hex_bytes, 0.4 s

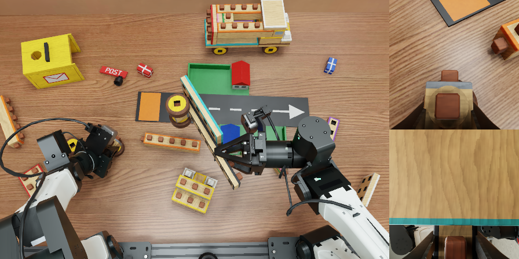R 57 657 183, -100 8 3, 8 100 -5, 31. L -226 871 263, 39 71 59, 84 -1 -55, 31. Camera 908, 1 94 34, 100 -1 0

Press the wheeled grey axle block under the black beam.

800800800800800800D0E7F57FE7FF7FC7FF805CFF
